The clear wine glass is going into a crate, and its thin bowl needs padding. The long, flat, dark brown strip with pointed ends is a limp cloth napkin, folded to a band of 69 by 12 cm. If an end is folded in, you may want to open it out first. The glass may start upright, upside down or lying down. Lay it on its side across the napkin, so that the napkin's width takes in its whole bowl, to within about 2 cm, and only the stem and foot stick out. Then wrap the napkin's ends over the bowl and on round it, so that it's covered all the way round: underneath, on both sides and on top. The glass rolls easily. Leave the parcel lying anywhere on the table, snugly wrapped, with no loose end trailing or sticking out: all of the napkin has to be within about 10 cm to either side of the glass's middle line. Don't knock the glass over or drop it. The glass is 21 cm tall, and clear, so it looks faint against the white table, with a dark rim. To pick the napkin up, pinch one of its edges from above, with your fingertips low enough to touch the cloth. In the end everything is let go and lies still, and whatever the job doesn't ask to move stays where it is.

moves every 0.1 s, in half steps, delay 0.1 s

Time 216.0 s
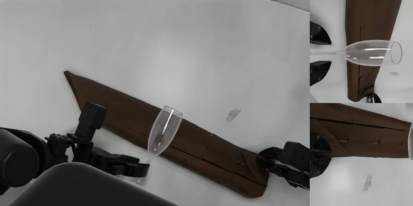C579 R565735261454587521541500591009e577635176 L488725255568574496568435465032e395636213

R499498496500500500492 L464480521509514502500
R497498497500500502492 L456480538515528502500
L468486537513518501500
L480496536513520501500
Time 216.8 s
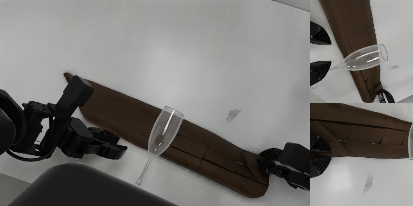C579 R565735260454587521541500591009e577635175 L476721268564576489553445435032e383630230

L475504549519534502500
L475504549519534502500
L474502552520532499500
L474504552520532499500
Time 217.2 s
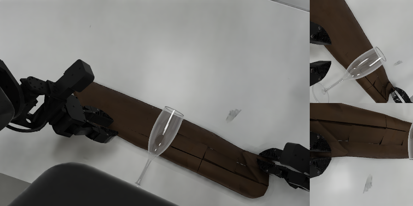C579 R565735260454586521541500591009e577635175 L470721279561578485535456417032e379627244

L471504550519532502500
L473504550519532502500
L474504552521534501500
L473504550519534502500
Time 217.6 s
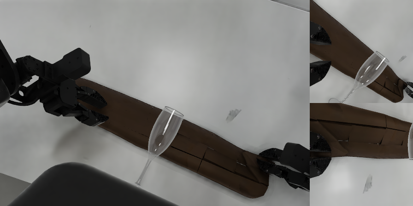C579 R565735260454586521541500591009e577635175 L464722290557581482511471405032e378623253

L471504550519532502500
L472504552521532501500
L472504552519532502500
L483502531511518501500
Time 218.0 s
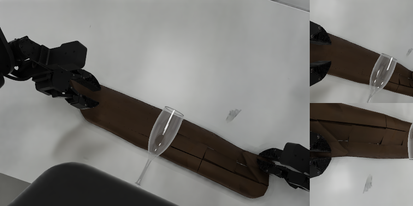C579 R565735260454586521541500591009e577635175 L460722299552583481490483402032e378621259

L484502529511514501500
L484504527513520501500
L481502533513520501500
L488502519506512501500
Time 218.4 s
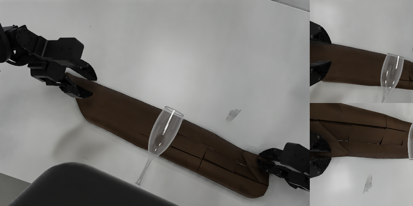C579 R565735260454586521541500591009e577635175 L457723305549585481477492403032e379621262

L489502515504508501500
L491502515504510501500
L492502516506510501500
L495502514506508499500
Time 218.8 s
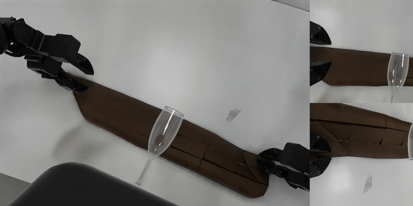C579 R565735260454586521541500591009e577635175 L454723309547586481470496405032e380621264

L494502510504508499500
L494502510504508501500
L495500512504508501500
L498500507502506500500
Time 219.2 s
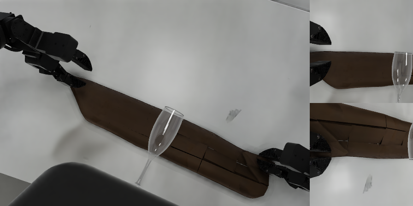C579 R565735260454586521541500591009e577635175 L453723312547587482464500407032e381621265

hold
hold
hold
hold
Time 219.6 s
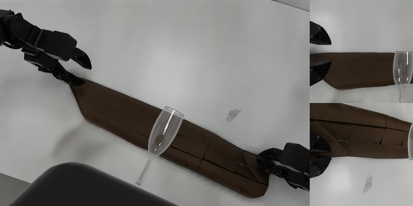C579 R565735260454586521541500591009e577635175 L453723312546587482463500407032e381621266

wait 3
R500500500500500500526
R500500500500500500526
R500500500500500500522
R500502500500500498509
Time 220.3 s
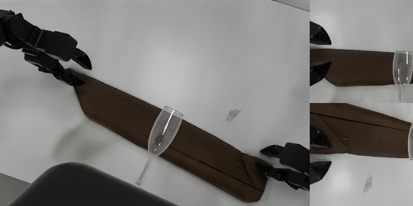C579 R565735260454586521541500591029e577635175 L453723312546587482463500407032e381621266

hold
hold
hold
hold
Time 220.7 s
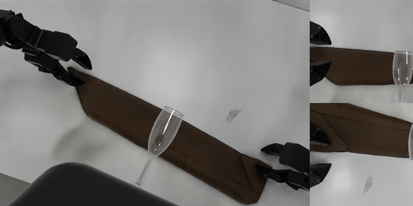C579 R565735260455587521541500591034e577635175 L453723312546587482463500407032e381621266

R498462499
R497422497
R484432477
R468464454500502500500
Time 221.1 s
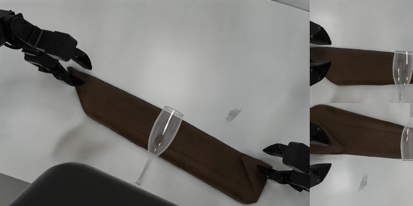C579 R564724259455587521541499591034e577632169 L453723312546587482463500407032e381621266

R465486451
R466492455
R466498453502502500500
R463502449
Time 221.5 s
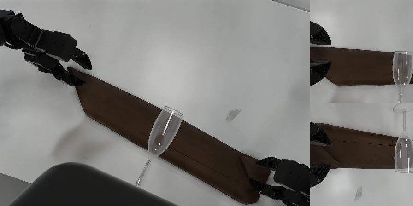C579 R557723250455587521542500591034e574629161 L453723312546587482463500407032e381621266

R478502468
R484500477500502500500
R486498479
R482500476
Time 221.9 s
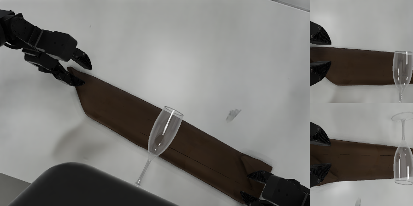C579 R552724243455587521543500590034e571626155 L453723312546587482463500407032e381621266

R487500482
R491498488
R491498490
R492498492
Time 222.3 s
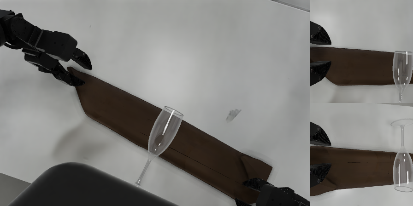C579 R549724239455587521543501590034e570624152 L453723312546587482463500407032e381621266

R492500492
R494500491500502500500
R494498493
R497498497
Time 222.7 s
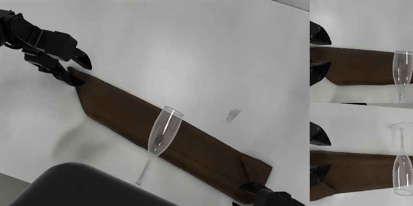C579 R547724237455587521544501590034e569623151 L453723312546587482463500407032e381621266

hold
R503498503
R503498503
R503498503
hold
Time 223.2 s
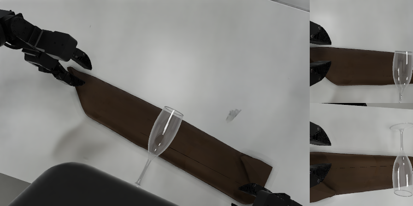C579 R547724237455587521544501590034e568623150 L453723312546587482463500407032e381621266

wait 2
R496520501502502500500
R490536502
R485540498
R487532499500502502500
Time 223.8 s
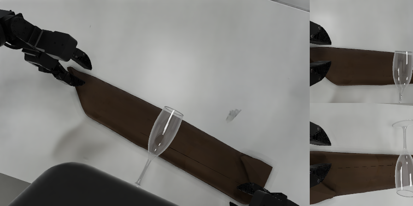C579 R546729237456587523545499589034e567624152 L453723312546587482463500407032e381621266

R492526500
R495522497
R498516500
R498516499
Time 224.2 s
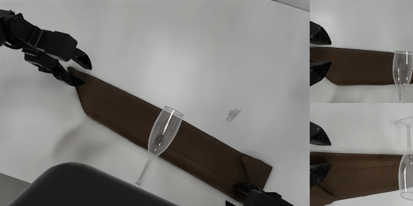C579 R546733237456587523546500589034e566626153 L453723312546587482463500407032e381621266

R498516499
R498516499
R498516499
R498510499
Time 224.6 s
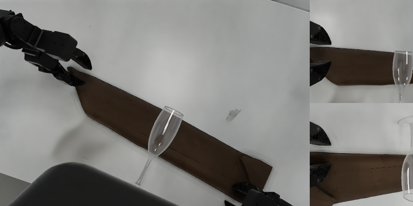C579 R545735237456586524546499589034e566627154 L453723312546587482463500407032e381621266

R498506499500500500466
R499504496500500500466
R498506490498500500475
R500508492498502499492
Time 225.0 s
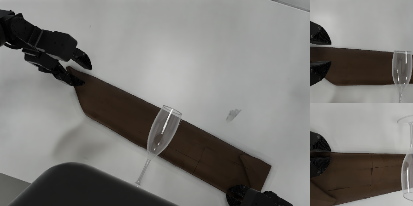C579 R545736238455586525546498589009e566628155 L453723312546587482463500407032e381621266

R500506492498500499492
R500504492498500499492
R500504492
R500504492
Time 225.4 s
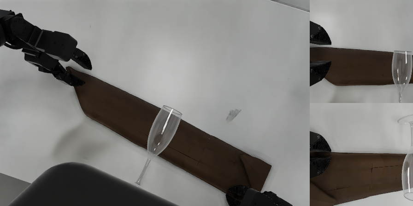C579 R545736238456586525546498589009e566628155 L453723312546587482463500407032e381621266

R500506492
R500506492
R500504492
R500504492
R500506492
R500506492
R500504492 L500520508500502502500
R500504492 L499536515500504502500
R500506492 L499538515
R500506492 L497530513500502500500
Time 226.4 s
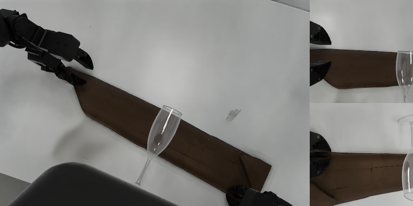C579 R545736238456586525546498589009e566628155 L453729314546587481461500408032e385624267

R500504492 L499524511
R500504492 L499520506
R500504492 L499516502
R500506492 L498514500
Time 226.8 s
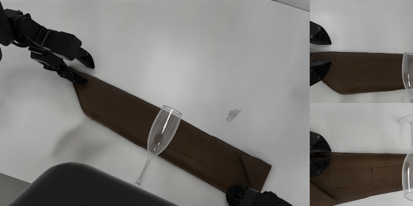C579 R545736238456586525546498589009e566628155 L453733315545587480460500408032e389627269

R500506492 L500514502
R500504492 L500516502
R500504492 L500516502
R500504492 L498510500
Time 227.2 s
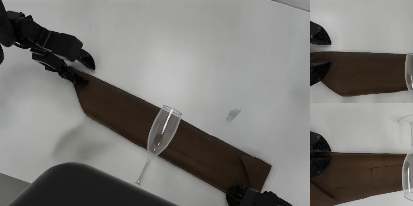C579 R545736238456586525546498589009e566628155 L453735316546587480460500408032e391628269

R500504492 L498506500500502500468
R500504492 L498504500500502500468
R500506492 L496506501500500502477
R500506492 L492508494499498502492
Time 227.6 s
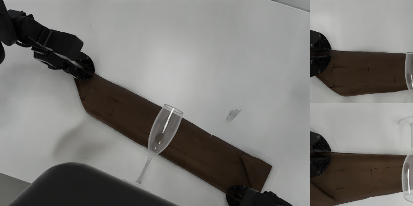C579 R545736238456586525546498589009e566628155 L453735316546586480459501409009e392628270

R500504492 L493506496499498502492
R500504492 L493504496499500502492
R500504492 L493504496
R500504492 L493504496
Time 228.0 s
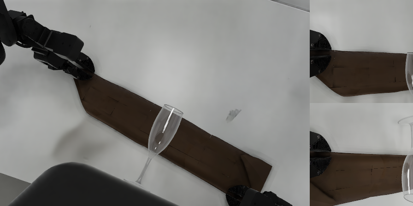C579 R545736238456586525546498589009e566628155 L453735316546587480460501409009e391627269

R500504492 L493504496
R500504492 L493504496
R500504492 L493504496
R500504492 L493504496
R500504492 L493504496
R500504492 L493504496
R500504492 L502460491
R500504492 L509416487499500504492
R500504492 L539396482503500505492
R500504492 L561404473506502507492
